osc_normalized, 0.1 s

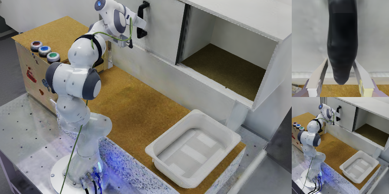R 542 163 416, 82 0 -57, 0 -100 0, 46. Camera -621 -871 1247, 58 48 -66, 67 -74 5

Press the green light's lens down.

[-0.100, -0.001, 0.068, 0.000, 0.000, 0.000, -0.16]
